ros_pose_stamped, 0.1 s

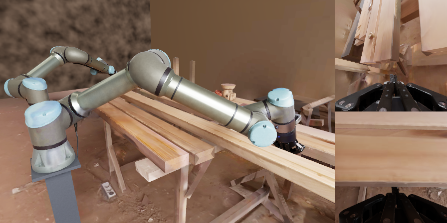R 808 -794 2, 47 -3 -88, 2 -100 5, 1. L 753 813 41, 63 -39 -67, -75 -10 -65, 1. Camera -16 -1124 463, 52 78 -34, 83 -56 0
right_pose: {position: {x: 0.8077, y: -0.7936, z: 0.0016}, orientation: {x: 0.969, y: 0.013, z: 0.245, w: 0.021}}
right_gripper: {position: 0.0006}
left_pose: {position: {x: 0.7533, y: 0.8130, z: 0.0407}, orientation: {x: -0.630, y: 0.661, z: -0.394, w: 0.104}}
left_gripper: {position: 0.0005}

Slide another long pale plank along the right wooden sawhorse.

right_pose: {position: {x: 0.8078, y: -0.7936, z: 0.0018}, orientation: {x: 0.969, y: 0.013, z: 0.245, w: 0.022}}
right_gripper: {position: 0.0000}
left_pose: {position: {x: 0.7554, y: 0.8044, z: 0.0405}, orientation: {x: -0.661, y: 0.636, z: -0.388, w: 0.088}}
left_gripper: {position: 0.0000}
